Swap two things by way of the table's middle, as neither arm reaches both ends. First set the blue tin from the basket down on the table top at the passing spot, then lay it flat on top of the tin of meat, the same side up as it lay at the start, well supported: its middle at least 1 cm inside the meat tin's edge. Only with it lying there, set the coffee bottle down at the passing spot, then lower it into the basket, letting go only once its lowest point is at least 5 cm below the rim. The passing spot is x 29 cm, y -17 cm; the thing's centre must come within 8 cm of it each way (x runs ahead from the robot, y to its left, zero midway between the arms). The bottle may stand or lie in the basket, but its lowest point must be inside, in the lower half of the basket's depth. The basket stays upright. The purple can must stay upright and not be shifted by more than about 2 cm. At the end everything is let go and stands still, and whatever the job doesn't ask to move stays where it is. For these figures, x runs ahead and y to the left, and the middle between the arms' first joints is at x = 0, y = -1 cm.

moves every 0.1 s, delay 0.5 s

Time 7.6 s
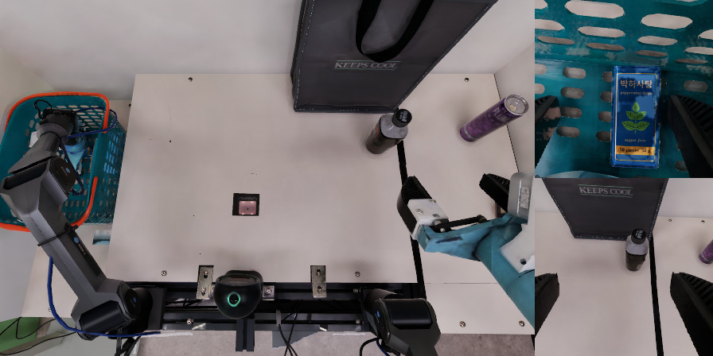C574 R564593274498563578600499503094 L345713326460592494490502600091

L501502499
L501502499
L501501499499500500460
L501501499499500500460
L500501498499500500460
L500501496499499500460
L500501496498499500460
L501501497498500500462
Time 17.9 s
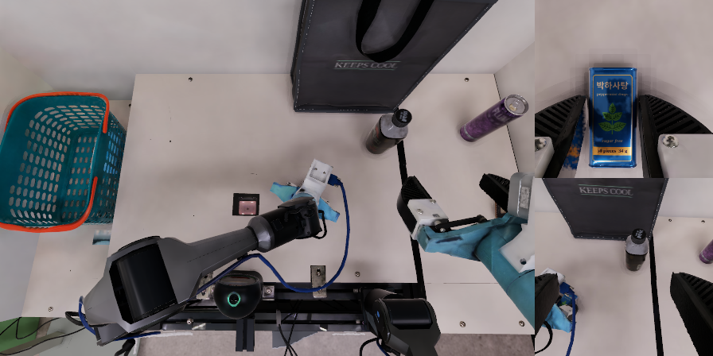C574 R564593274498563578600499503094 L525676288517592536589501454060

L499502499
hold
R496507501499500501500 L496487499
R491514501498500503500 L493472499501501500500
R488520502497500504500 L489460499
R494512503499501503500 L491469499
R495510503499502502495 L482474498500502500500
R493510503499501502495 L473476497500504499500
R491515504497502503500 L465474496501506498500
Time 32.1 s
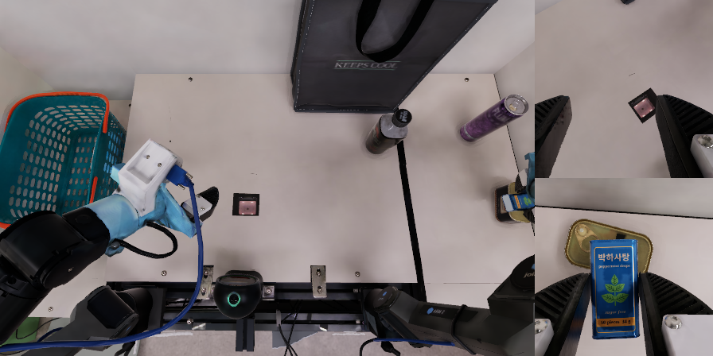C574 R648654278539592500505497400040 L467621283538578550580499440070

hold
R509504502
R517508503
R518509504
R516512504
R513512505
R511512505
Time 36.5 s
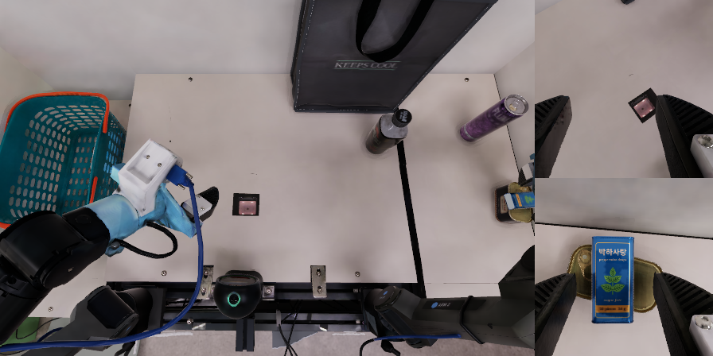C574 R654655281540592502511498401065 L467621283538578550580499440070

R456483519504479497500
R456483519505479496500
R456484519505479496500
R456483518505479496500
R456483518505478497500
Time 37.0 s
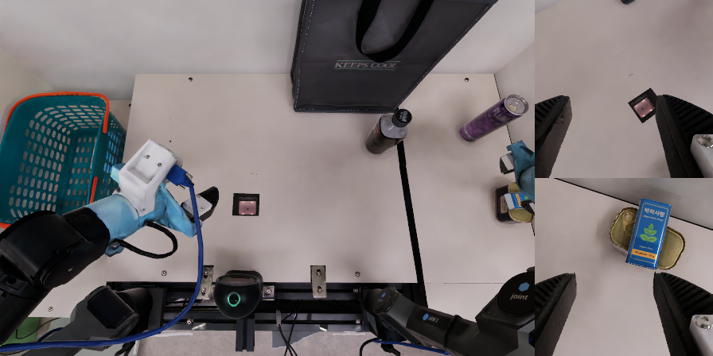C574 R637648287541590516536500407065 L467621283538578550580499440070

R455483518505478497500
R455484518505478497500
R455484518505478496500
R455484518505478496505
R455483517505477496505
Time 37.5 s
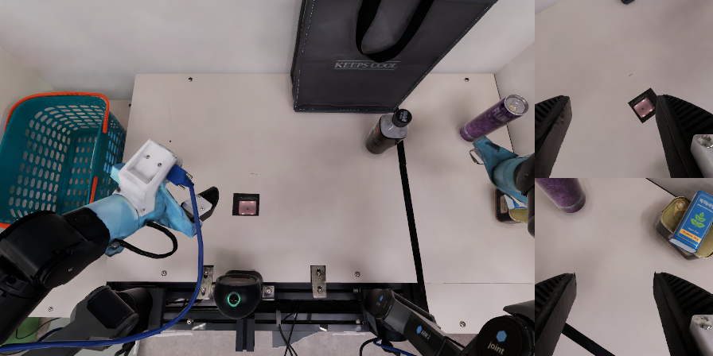C574 R620643293539587532560502420065 L467621283538578550580499440070

R455483517506477497500
R454483517506478497500
R454484517506478497500
R454483516506478497500
R457484515506479498500
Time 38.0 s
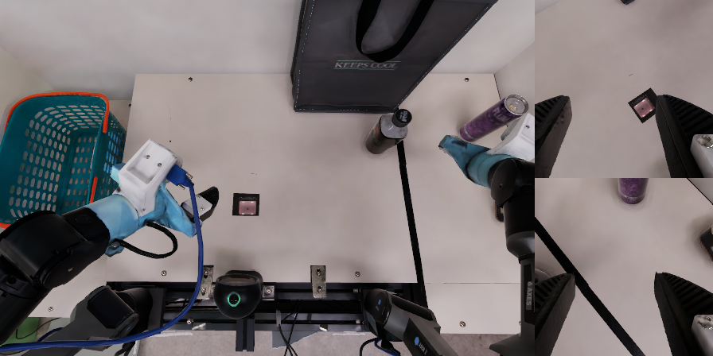C574 R604637299531583546581502441069 L467621283538578550580499440070

R461485513506482498500
R467486511506485498500
R477489508505490499500
R482490506504492499500
R483491506504493500500
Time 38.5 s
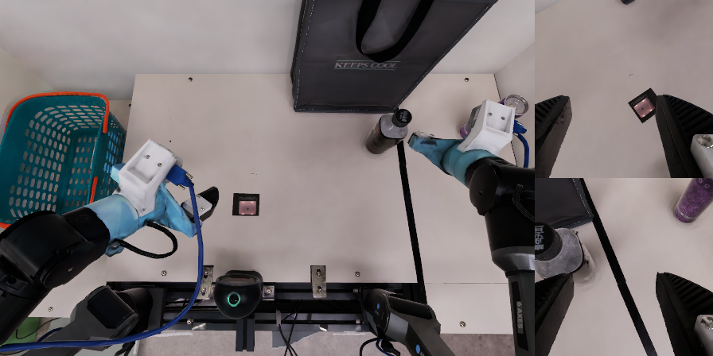C574 R589633305520579557594501465069 L467621283538578550580499440070

R482491505504492500500
R483490505504493500500
R485491505503494500500
R486491505503494500500
R486490505504494500500
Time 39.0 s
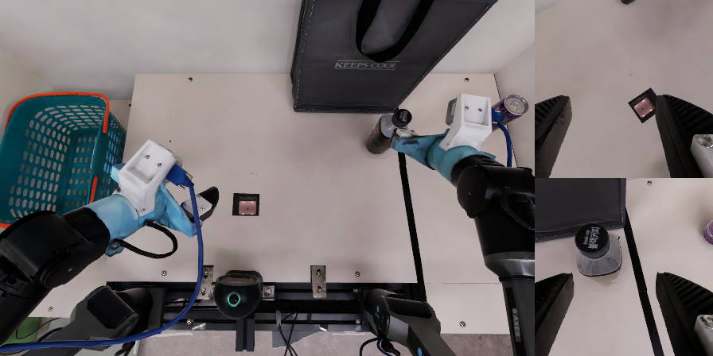C574 R579630308512577563598500481069 L467621283538578550580499440070

R486489505504494500500
R489490505504496500500
R492491504503497500500
R494491503503498501500
R495491503503499501500
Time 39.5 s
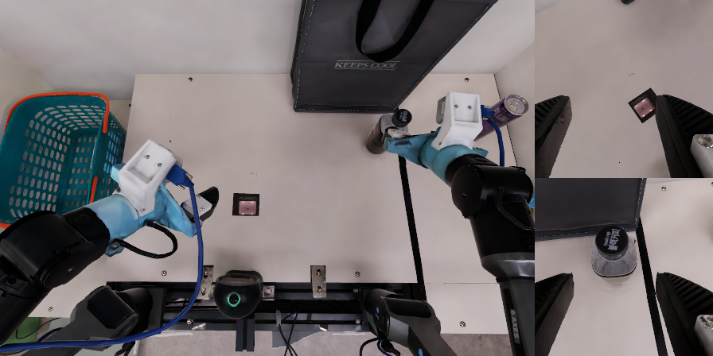C574 R575630310508576565599500488069 L467621283538578550580499440070

R495491503503498500500
R496491503503499501500
R496492503
R497493502
R498496501
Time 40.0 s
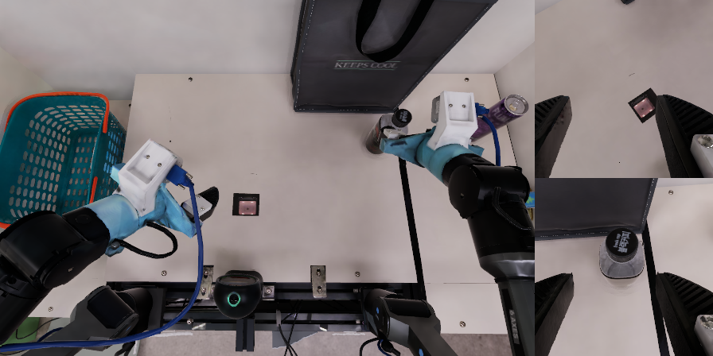C574 R573629310506575566600500491069 L467621283538578550580499440070

R499498500
hold
hold
hold
R504506507
R507511513500502500500
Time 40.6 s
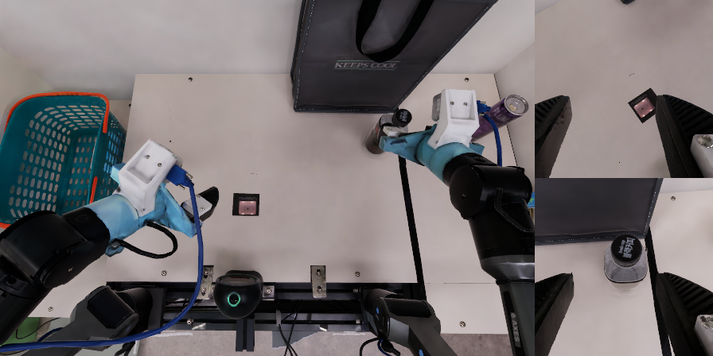C574 R572627311505574567600501491069 L467621283538578550580499440070

R510519521
R512525524499503500500
R512525522498503500500
R509523518498502500500
R507520515
R506517513
R506515511
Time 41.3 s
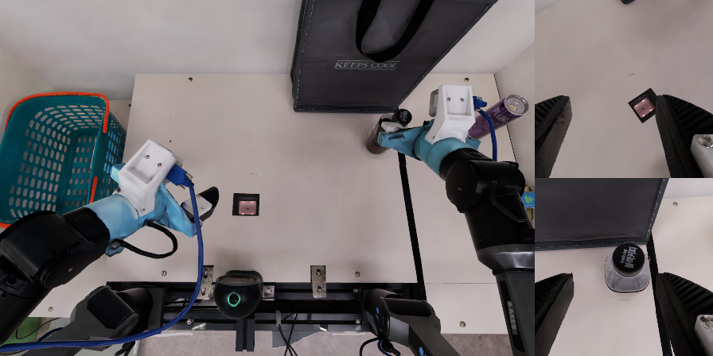C574 R572629315505572569600501492069 L467621283538578550580499440070

R506514508
R506513507
R506513507
R505512505
R505511504
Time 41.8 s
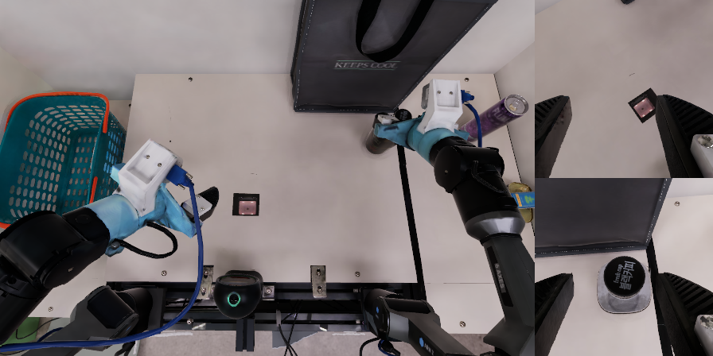C574 R574636322506573568600501491069 L467621283538578550580499440070

R505511504
R505510503
R505509502
R505507501
R505507501
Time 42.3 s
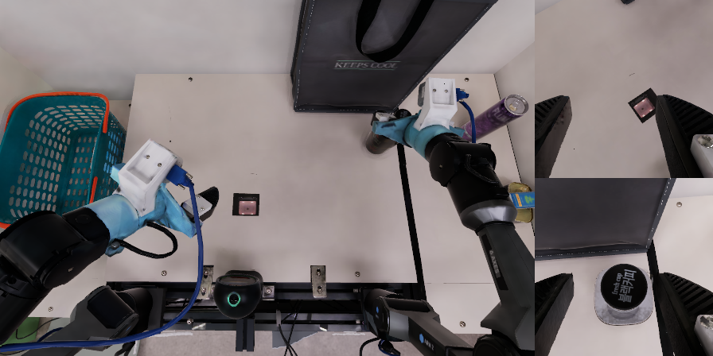C574 R574639324506573568600501491069 L467621283538578550580499440070

R504506500
R502503500
hold
hold
hold
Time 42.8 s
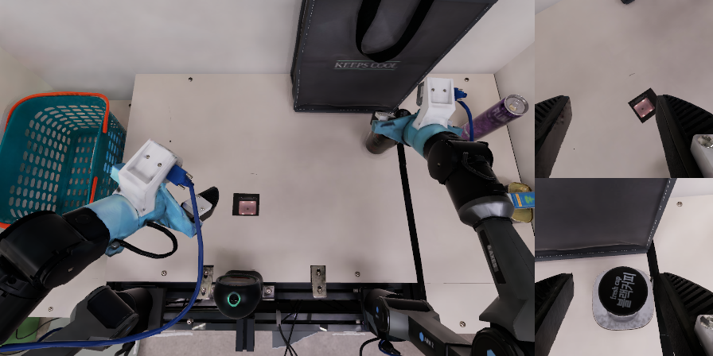C574 R575640325506573568600501490069 L467621283538578550580499440070

R500501500500500500460
R500500500500500500460
R500500500500500500460
R500500500500500500461
R500500500500500500461
R500500500500500500462
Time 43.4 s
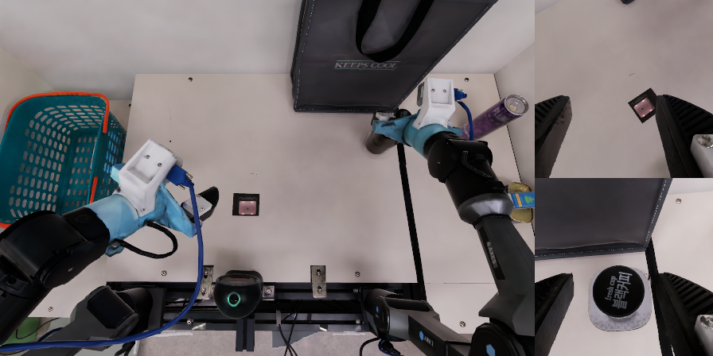C574 R575641325507574567599501490057 L467621283538578550580499440070

R498493498
R496486496
R485481488500497500490
R474477480500493500490
R469476477501491499490
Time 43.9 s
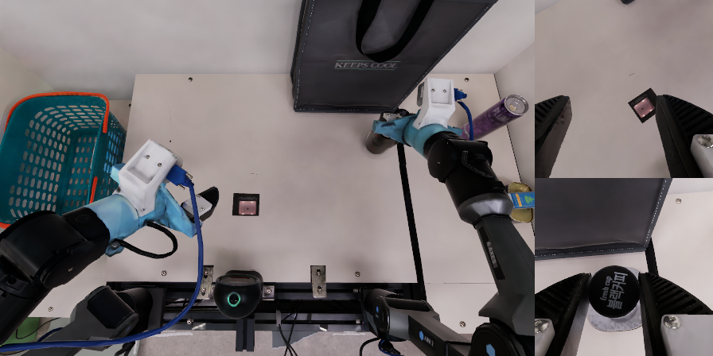C574 R576641325507574567599501490039 L467621283538578550580499440070

R465484474500490500490
R463493471499489500490
R461500468499488500490
R460502467499487500490
R460501467499487500490
R460500467499487500490
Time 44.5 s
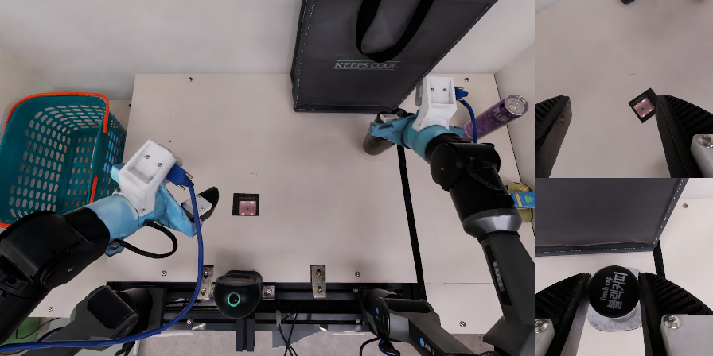C574 R569634321503573568600501495039 L467621283538578550580499440070

R461500467499486500490
R462501467499486500490
R463501468499486499490
R463501467499485500490
R464501468500485500490
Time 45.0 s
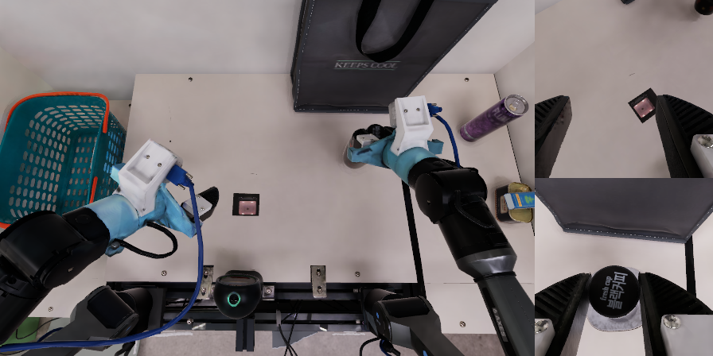C574 R553633309490573568599501513039 L467621283538578550580499440070

R468502470500486500490
R475502476499489499490
R483508481499492499490
R488514485499494499490
R492516488500495499490
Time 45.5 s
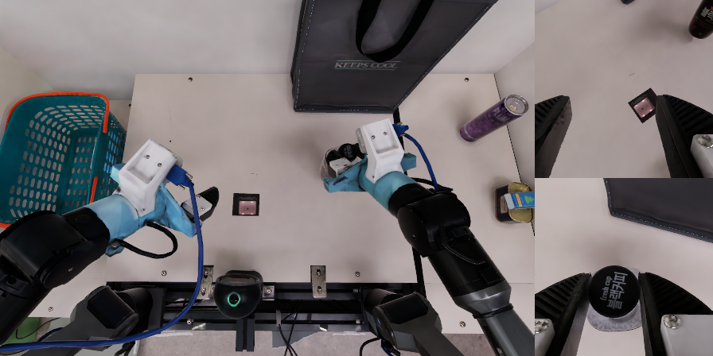C574 R539632299478573565595501531039 L467621283538578550580499440070

R492513491501496500490
R493509493502497500490
R494507494502497501490
R495506495501497501490
R495506495501497500490
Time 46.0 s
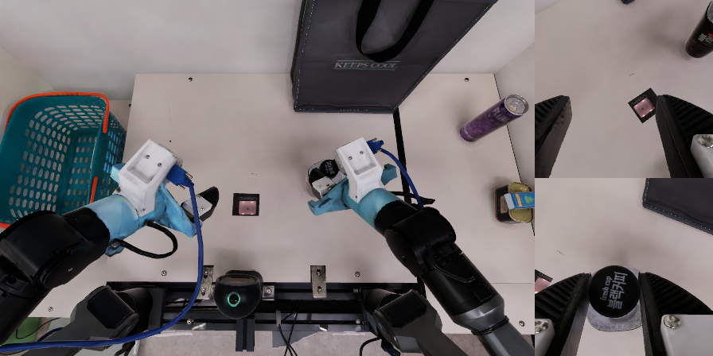C574 R530636291470574560590501543039 L467621283538578550580499440070

R496506495
R497507496
R498505497
R499503497
R499502497
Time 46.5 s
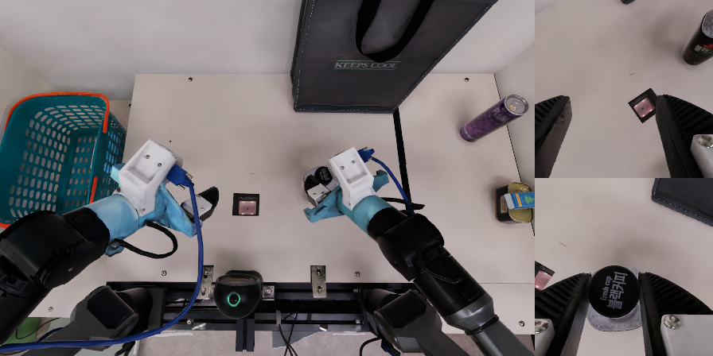C574 R528639290469574560589501546039 L467621283538578550580499440070

R499502497
R499502497
R499502497
R499501498
hold
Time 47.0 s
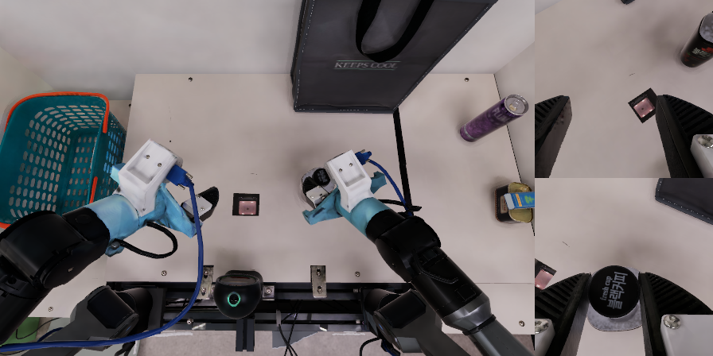C574 R528641290468573560588501547039 L467621283538578550580499440070

hold
hold
hold
R500501499500500500530
R501501499500500500530
R501500499500500500526
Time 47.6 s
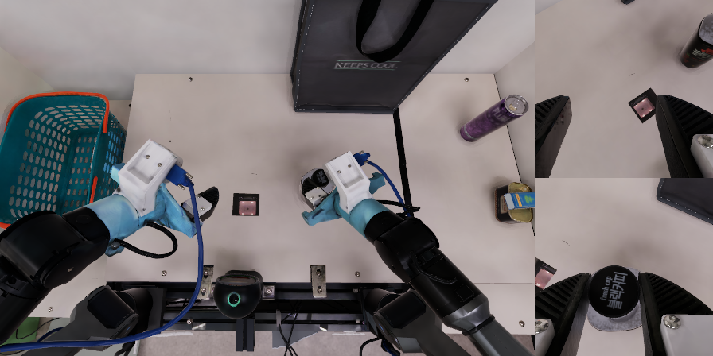C574 R527641289468573560588500547039 L467621283538578550580499440070

R500499501500500500507
hold
hold
hold
R502493496 L515501500499504501500
R504487491 L530501501498508502500
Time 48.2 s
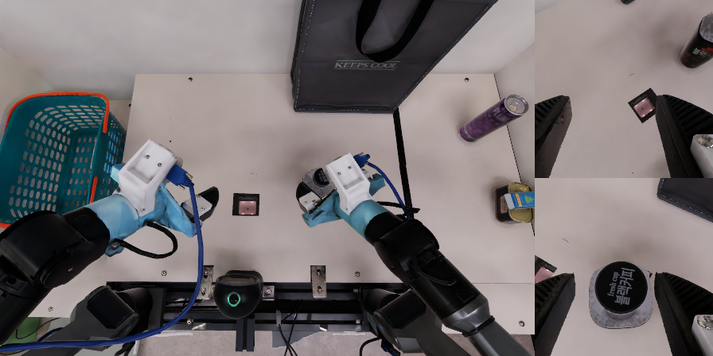C574 R527641289468573560588500547067 L467621283538578550580499440070

R505487491 L530500501498508502500
R511480488500502500500 L530497501499507501500
R517474485500503500500 L529497501499507501500
R521470483500504500500 L529497501499507502500
R527470487500508500500 L529498501499507502500
R533472491500511500500 L529498500499507502500
R537472494500513501500 L529498500499506502500
